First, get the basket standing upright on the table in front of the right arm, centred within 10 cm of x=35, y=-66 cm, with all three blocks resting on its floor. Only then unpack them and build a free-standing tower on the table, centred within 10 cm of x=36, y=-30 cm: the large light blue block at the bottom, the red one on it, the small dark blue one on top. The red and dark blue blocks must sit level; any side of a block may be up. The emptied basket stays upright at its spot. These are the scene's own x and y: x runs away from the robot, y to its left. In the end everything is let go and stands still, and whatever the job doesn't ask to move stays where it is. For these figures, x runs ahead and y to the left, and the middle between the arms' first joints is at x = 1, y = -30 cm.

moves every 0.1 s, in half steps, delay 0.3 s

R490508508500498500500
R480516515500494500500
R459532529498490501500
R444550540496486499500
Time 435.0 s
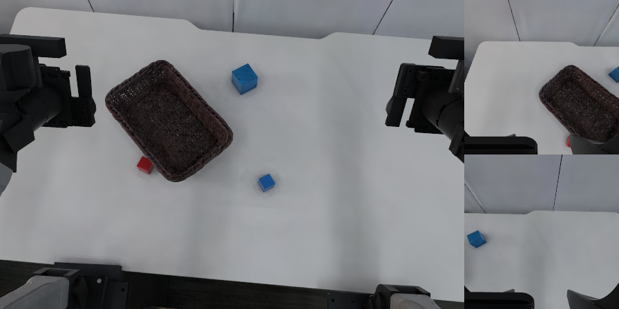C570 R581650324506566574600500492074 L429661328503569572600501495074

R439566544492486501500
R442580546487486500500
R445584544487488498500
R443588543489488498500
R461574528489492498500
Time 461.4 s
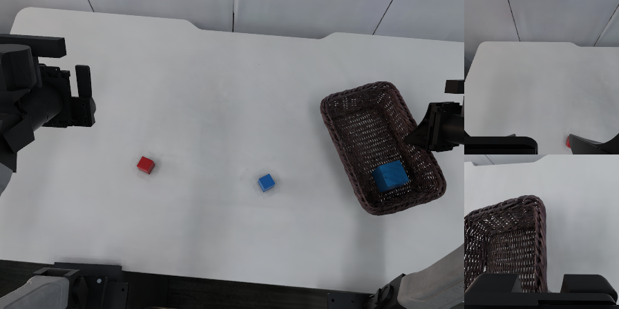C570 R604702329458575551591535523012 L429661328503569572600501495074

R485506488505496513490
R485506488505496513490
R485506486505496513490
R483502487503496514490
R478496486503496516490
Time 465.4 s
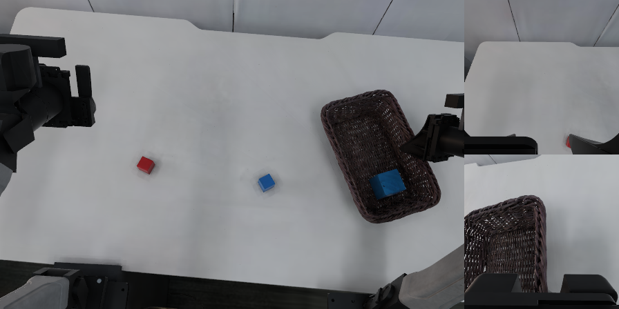C570 R605708327454570554589539525012 L429661328503569572600501495074

R502514499498500501506
R503508501
R504506501
R504502501
hold
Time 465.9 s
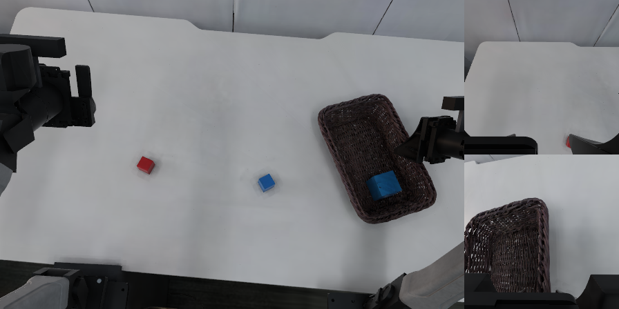C570 R605711327453571553588541524041 L429661328503569572600501495074

R508486493
R513472487
R528434469
R537396453
R545356446503496497500
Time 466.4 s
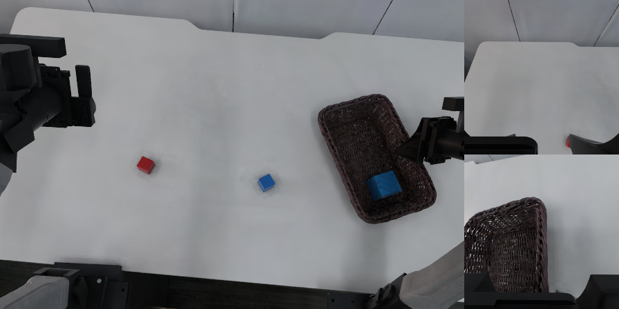C570 R606711326453571553588541523041 L429661328503569572600501495074

R546330448508494493500
R496346451511486494500
R442374448508478497500
R400418454504476501500
R380450465504476501500
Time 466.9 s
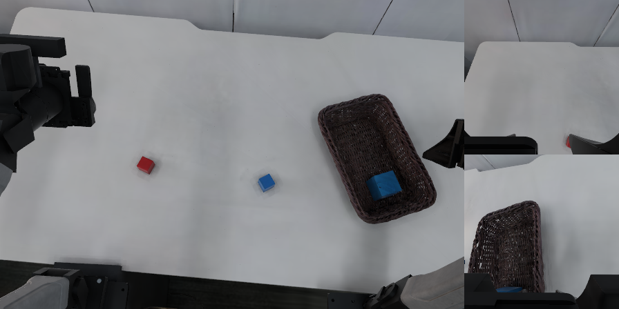C570 R617693318457571556590538521041 L429661328503569572600501495074

R378474472503478501500
R411480482503484501500
R424482494508488497509
R425484503513490495509
R412488503514490493506
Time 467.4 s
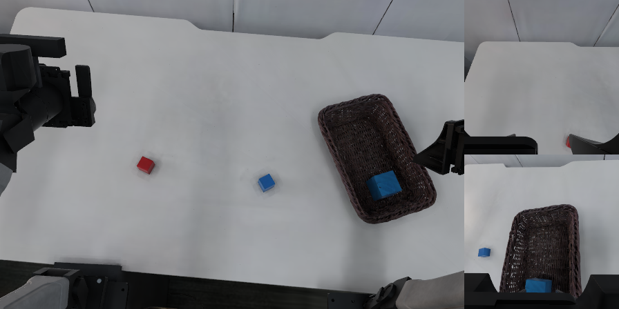C570 R597685312448570549585539535041 L429661328503569572600501495074

R431484507513492494500
R436484511513494494508
R435488514514494493508
R421494510514492493505
R435492508510494492500
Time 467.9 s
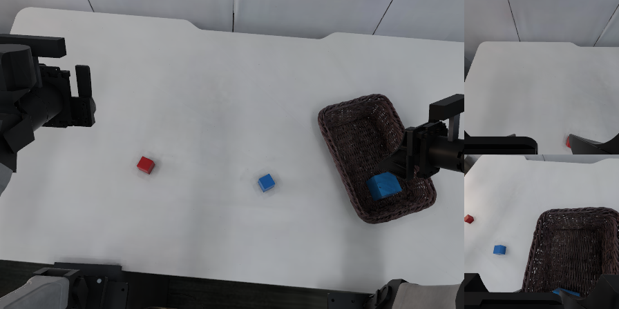C570 R582685311444568548582536544054 L429661328503569572600501495074

R441492512512496492500
R439494515514496491500
R427498510513496489500
R440494510512496492500
R443492513514498491500
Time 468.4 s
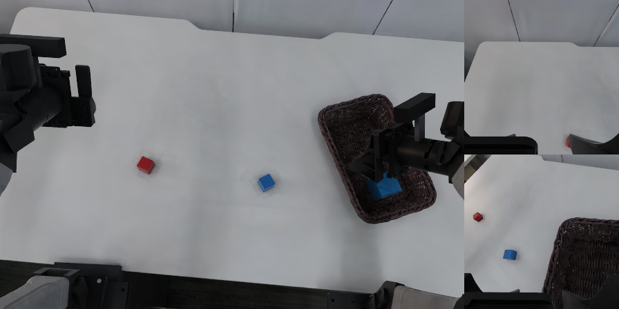C570 R567687311440566545578534553059 L429661328503569572600501495074

R442492516514500493500
R426496513516498490500
R441492512513498494500
R442490516514500493500
R439490519515500495500
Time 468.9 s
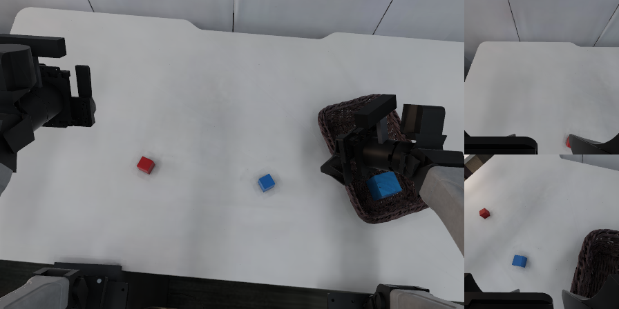C570 R551690311438566542573530561059 L429661328503569572600501495074

R425496515515498495500
R438498511511498496500
R441504512511500494500
R437510513508500493500
R424512512510498492500
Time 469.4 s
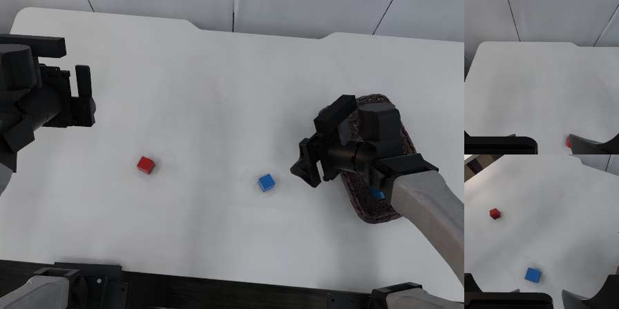C570 R536689311435564541568524569059 L429661328503569572600501495074

R438506511509498495500
R437496520511500496500
R431492526514500497500
R415490529516498499500
R425480528517498500500
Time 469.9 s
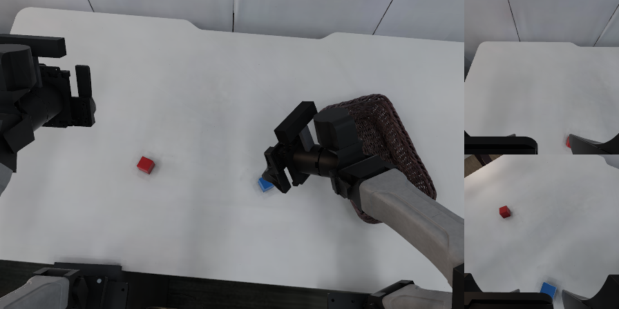C570 R523694309435566537564521574059 L429661328503569572600501495074

R425474534520498502500
R419474536520498502500
R407478536519496500500
R421478527515496501500
R422478525515496501500
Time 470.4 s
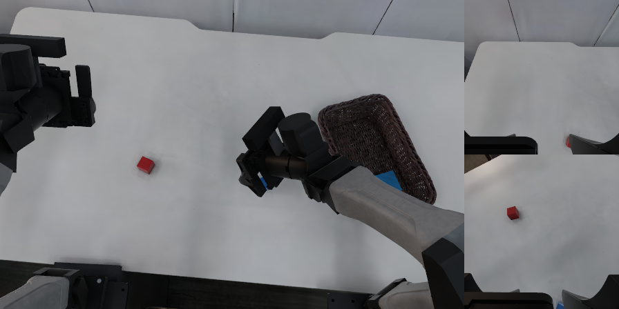C570 R510697310434566535559517579059 L429661328503569572600501495074

R421480527515498501500
R406484528517496500500
R421482521515496501500
R420482519515496501500
R417482522515496501500
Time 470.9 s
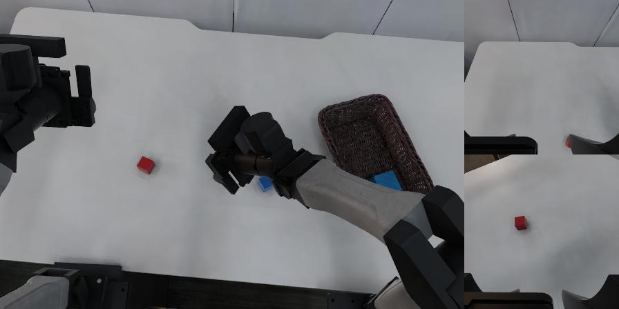C570 R494699311432566533552512584059 L429661328503569572600501495074

R409482525515494501500
R420482519515494501500
R431480515513496502500
R443482518513498500500
R447482518513498500500
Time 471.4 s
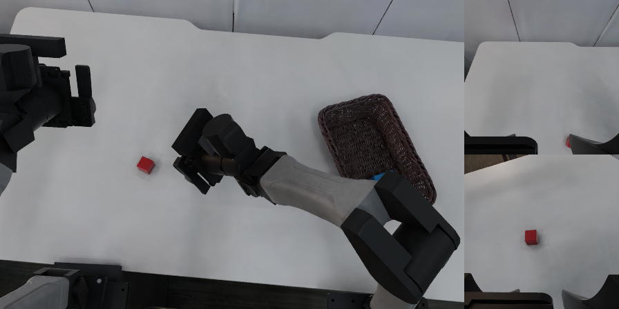C570 R479701311430565530546508588059 L429661328503569572600501495074

R454484514510498499500
R462486511510498499500
R467486509509498497500
R471488508509498497500
R473488507509498497500
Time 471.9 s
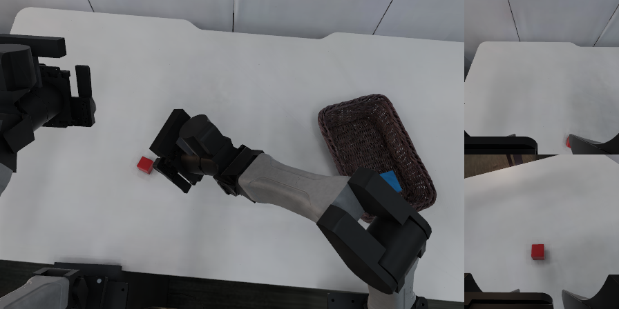C570 R470701313429563530544506590059 L429661328503569572600501495074

R473488507509498497500
R475488507507498495500
R479488507507498495500
R487488506507500495500
R493490505505500496500
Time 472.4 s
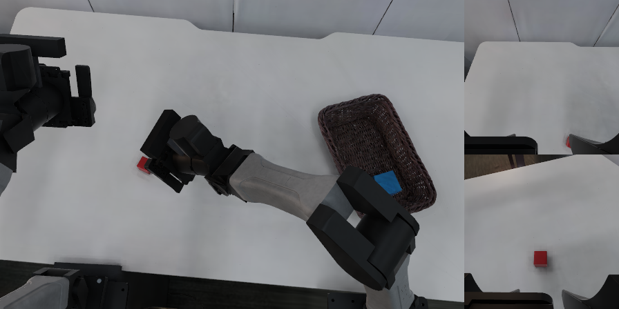C570 R466702313428562530542505591059 L429661328503569572600501495074

R494492502504500494500
R494492502504500494500
R494492502504500494500
R496492501505500496500
hold
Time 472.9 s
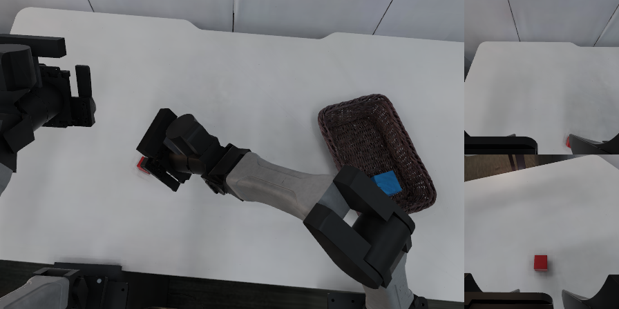C570 R465701314428562531542504591059 L429661328503569572600501495074

hold
hold
hold
hold
R498496501
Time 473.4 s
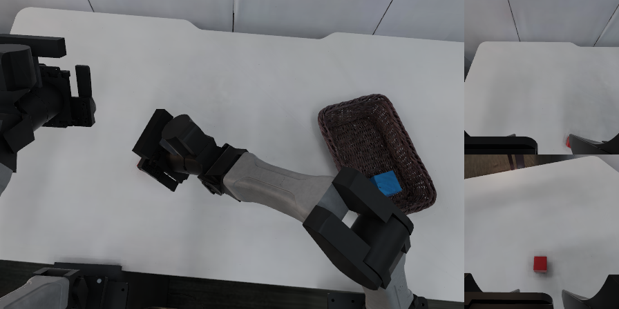C570 R465700314429563532542501591059 L429661328503569572600501495074

R498496501
R491502503
R486508507
R474524511501502502500
R468540511
R460558514
R453562516501504504500
R452554521503504508500
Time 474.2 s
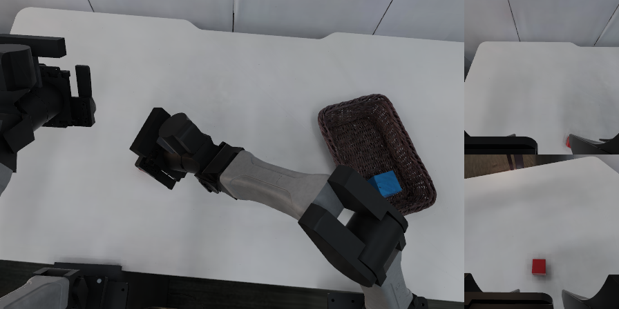C570 R463703315430564532542500591059 L429661328503569572600501495074

R455542522503506508500
R458528521503506509500
R460518520504506511500
R465512516502504512500
R470510512501504510500
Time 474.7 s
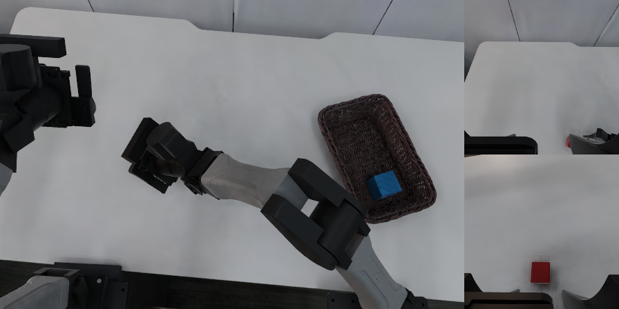C570 R457717317432567531542500591059 L429661328503569572600501495074

R474508511501504508500
R478506510501504508500
R481504507499504509500
R486502503499504509500
R488500502499504509500
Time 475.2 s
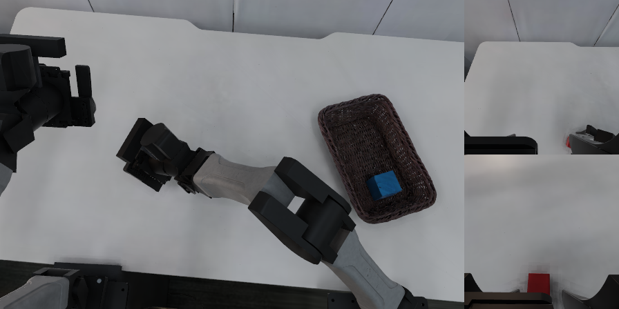C570 R453720319432565533542499591059 L429661328503569572600501495074

R487498505499502509500
R489500504498502507500
R488500502498502507500
R490498501500502506460
R492498501499502504460
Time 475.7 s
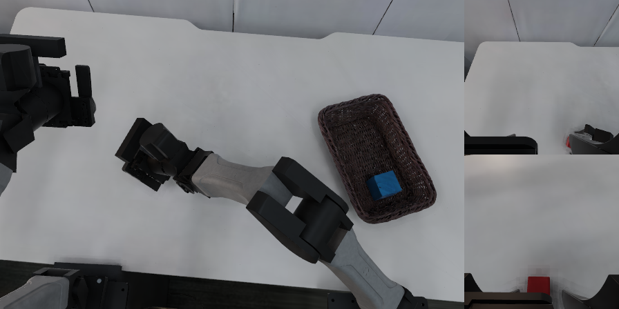C570 R453720319431565533542499591059 L429661328503569572600501495074

R496498499499500504460
R497502499499500503474
R499502498500500500476
R501502497499500498476
R503502497499500498476
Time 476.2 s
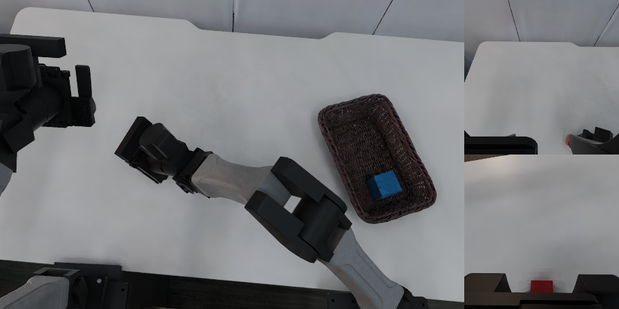C570 R451720320430563534544501590025 L429661328503569572600501495074

R507488495
R511474494
R528438490499506498490
R548402486499512498490
R575370485499518498490
R590348492503524501490
R597368500503524501490
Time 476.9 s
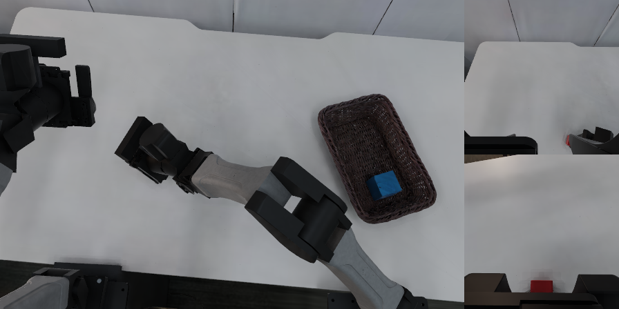C570 R453718319431564534545502589025 L429661328503569572600501495074

R606406506501524497490
R617444508497526492490
R596482501494520489490
R597488498494518489490
R599482498495516493490
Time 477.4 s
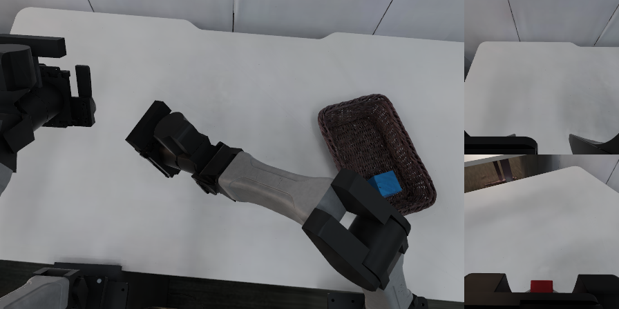C570 R465694318432559543554501584025 L429661328503569572600501495074

R614474501498518494490
R591468507499516496490
R587470508501516497490
R590480505501516497490
R610490500499518496490
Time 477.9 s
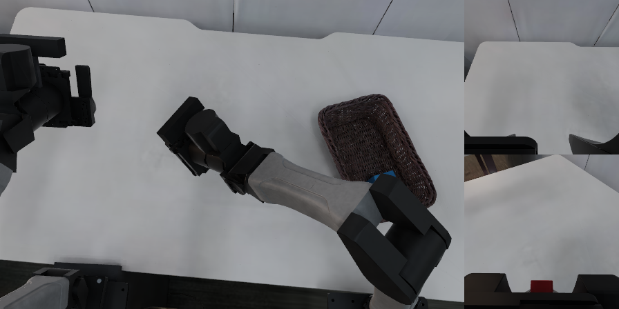C570 R481694320438562548562501578025 L429661328503569572600501495074

R586486504501514497490
R584478509502514499490
R583476507504514501490
R599480504503514501490
R579482502504512501490
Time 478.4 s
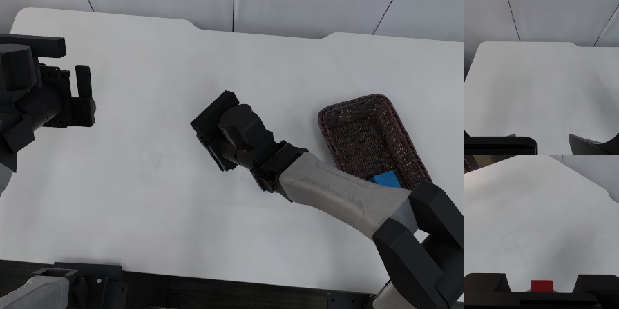C570 R495693322444564553570501572025 L429661328503569572600501495074

R576480506504510501490
R577480503504508501490
R592482502504510501490
R575482502506506500490
R572484501506506500490
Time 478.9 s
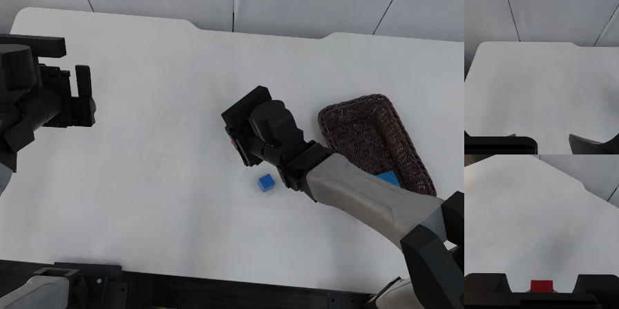C570 R509693324450565558577502564025 L429661328503569572600501495074

R573486498504504501490
R588486497504506501490
R571484499504504501490
R571486497506504498490
R572488494504502499490
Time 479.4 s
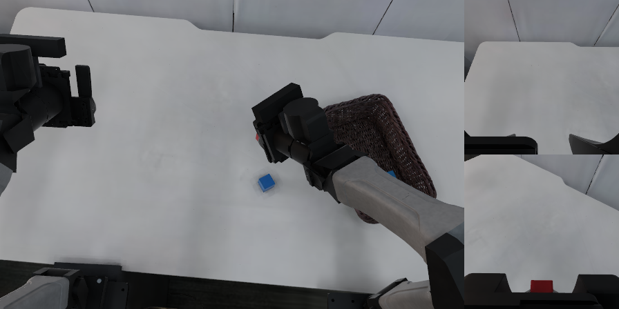C570 R525692327456564563583502556025 L429661328503569572600501495074

R586492492502504499490
R571492492
R568494489501502497490
R569496485501502497490
R583498484499504498490
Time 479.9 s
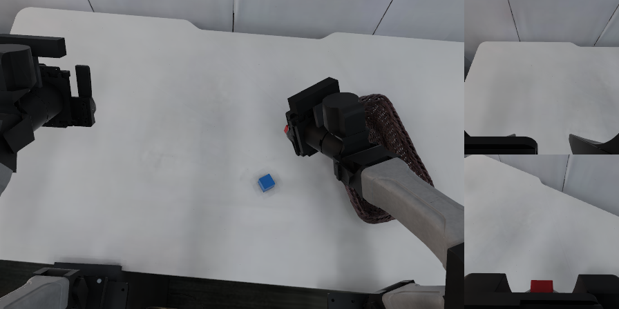C570 R541691331462563568588502547025 L429661328503569572600501495074

R568498483
R566502483499502496490
R567506479499502496490
R580510481497504497490
R567508479
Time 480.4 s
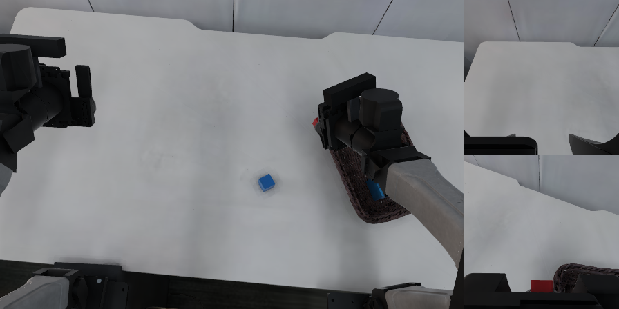C570 R553690333467562572591501541025 L429661328503569572600501495074

R561512481497502497490
R559518482497502499490
R566524482496502499490
R559526482495502498490
R543536483495500498490
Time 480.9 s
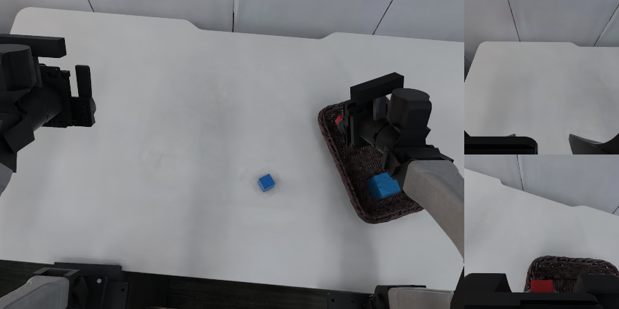C570 R567691335473561574594501534025 L429661328503569572600501495074

R528536484497498499490
R525536485
R525532485499498498490
R521524488501498497490
R516520490
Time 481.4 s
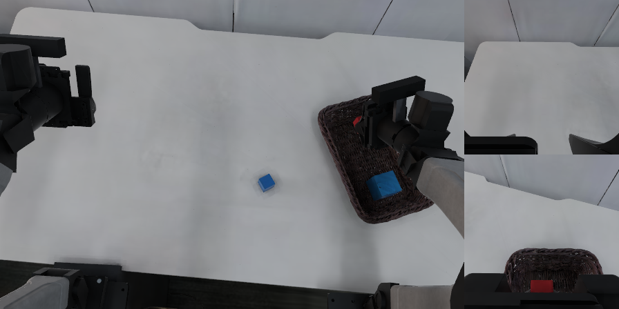C570 R577695335477563574596502528025 L429661328503569572600501495074

R515520488501498497490
R515522488
R516522486499500498490
R514520485
R509516484
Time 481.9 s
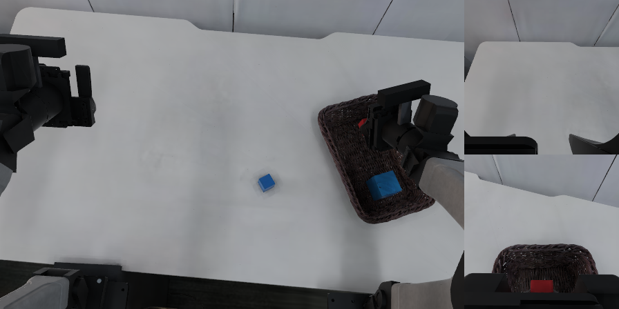C570 R581698336479562575597501526025 L429661328503569572600501495074

R505512484
R501512485
R500512483
R500512483
R501510485
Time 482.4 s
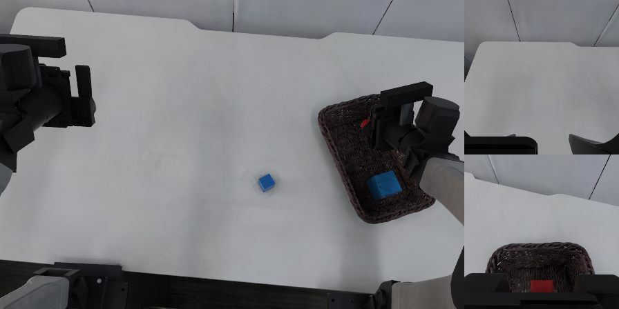C570 R582699336480562576597501525025 L429661328503569572600501495074

R501502491
R501498496
R499496498
R500496500
R501494502
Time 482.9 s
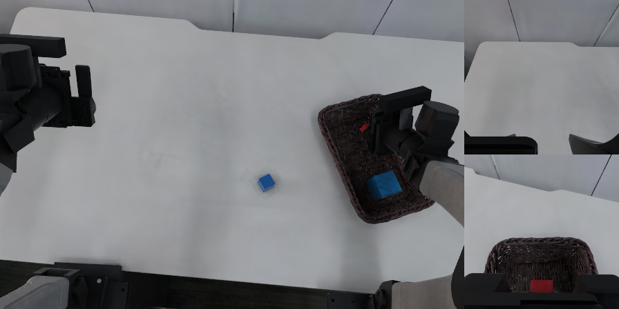C570 R582701334479563575596501527025 L429661328503569572600501495074

R501494502
R501494502
R501494502
R501494502
R501494502
R501494502
R501500510504500501490
R502506518508500499490
R500528525508498499490
R498556526
R494578515
R491582505494498502490
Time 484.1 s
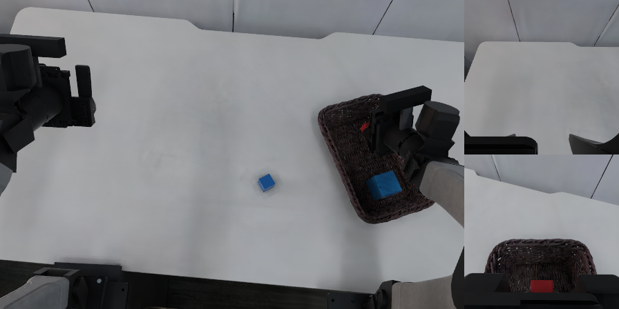C570 R583699336479560577596499527025 L429661328503569572600501495074

R491562505494498502490
R493546509
R493536509
R492534507
R492532503496498501490
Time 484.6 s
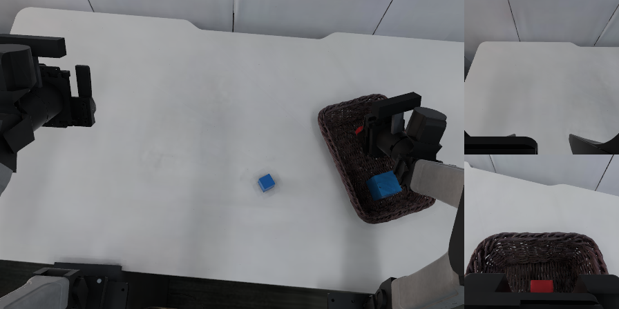C570 R583711337478562576596500527025 L429661328503569572600501495074

R491532499
R490528495494498502490
R490526497
R490524497
R490524495494498502490
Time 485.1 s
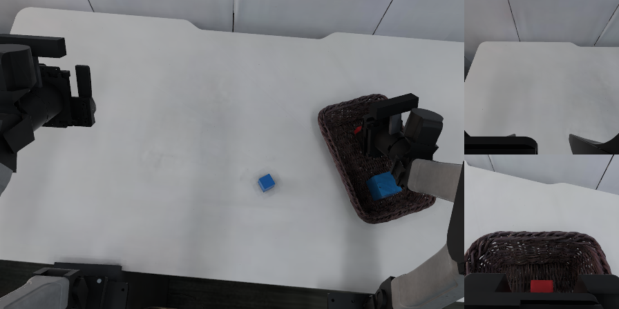C570 R583713338479561576596500527025 L429661328503569572600501495074

R490524495494498502524
R490526495494498502524
R490522495494498502523
R493512498
R496502501
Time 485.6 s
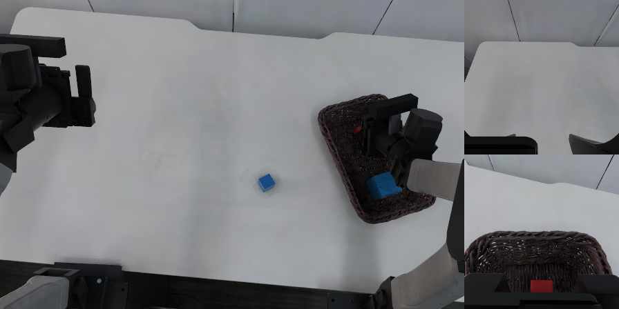C570 R583715338478562576596500527044 L429661328503569572600501495074

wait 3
R501486497
R502472495
R506434485
R508396474
R505366465497500499500
R500362458492498496500
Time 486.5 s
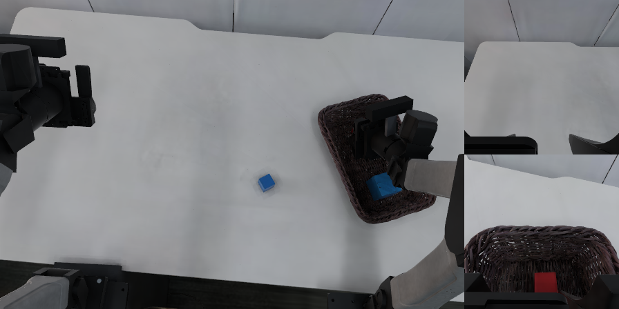C570 R582715337477563574596502528048 L429661328503569572600501495074

R478400448481496494500
R457438437472496493500
R444472428465496491500
R438496424463498490500
R443500433466502486500
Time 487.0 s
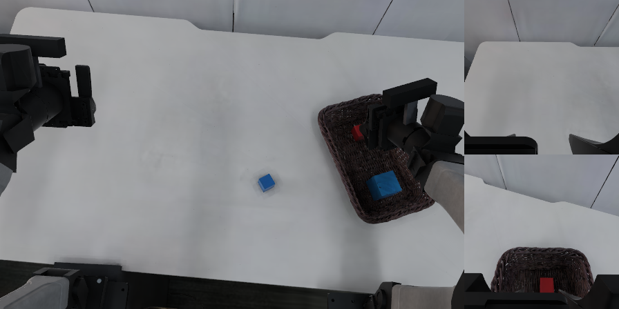C570 R578690334476561575595499531048 L429661328503569572600501495074

R446496440472506486500
R444496449476506485506
R446496455478508484506
R446496461480508486500
R448500465480510486505
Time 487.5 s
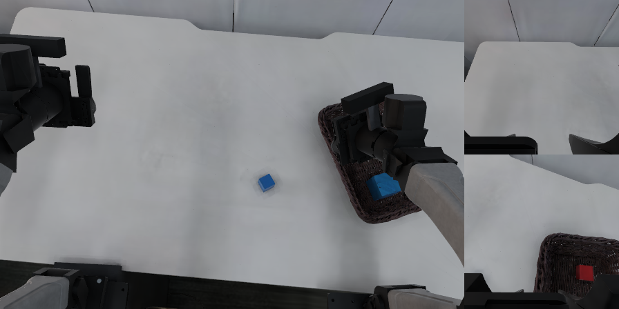C570 R560693322472576558591502541050 L429661328503569572600501495074

R448510465478510484505
R449518463475510483500
R446520461475508483500
R449516463478508484500
R454512469480508484500
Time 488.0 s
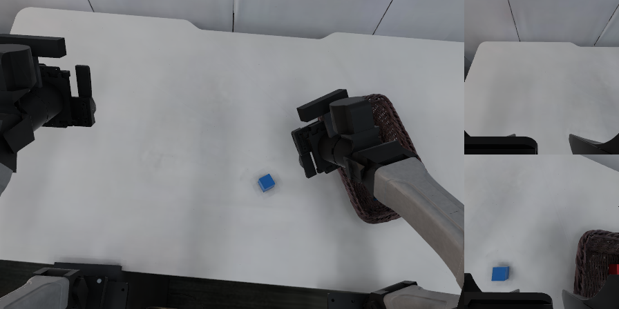C570 R544696315474584548589502545060 L429661328503569572600501495074

R471506478485510486500
R480502484487510487500
R488500485490510489500
R487500486490508489500
R487498487492508490500
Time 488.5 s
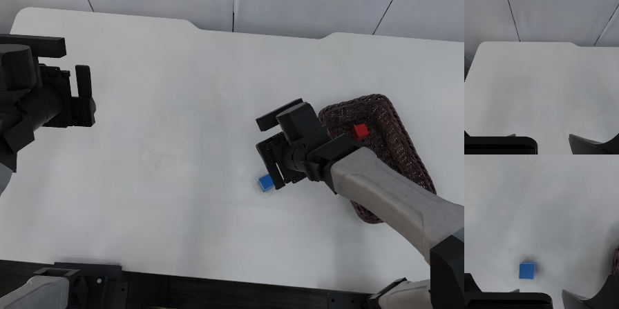C570 R531700309478591536588502547060 L429661328503569572600501495074

R492496490492508490500
R498496494494508489500
R499494496495506491500
R499496496497506491500
R498494494497504491500
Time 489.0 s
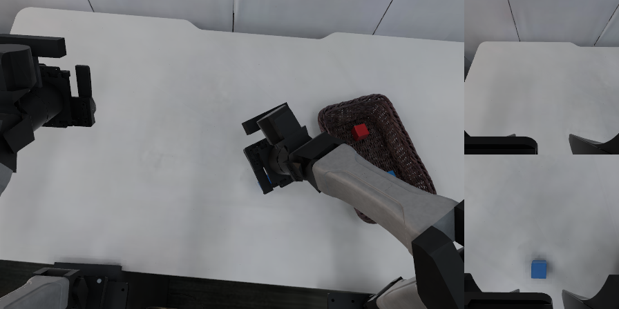C570 R526702306480593531588503547060 L429661328503569572600501495074

R499494496497504491500
R504492501499506492500
R510490503499506492500
R514490504499506492500
R514488504500506494500
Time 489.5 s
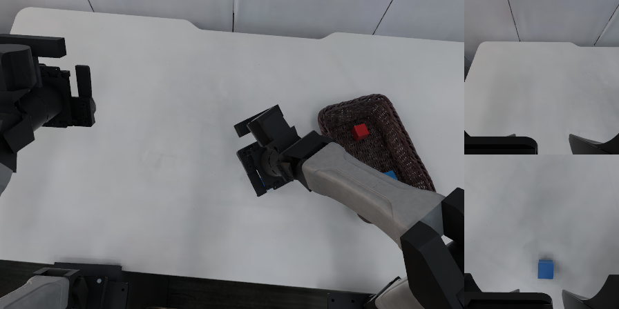C570 R524703305481594529588503547060 L429661328503569572600501495074

R512490504500506494500
R512490504502506493500
R512490504502504493500
R510494503
R506496500
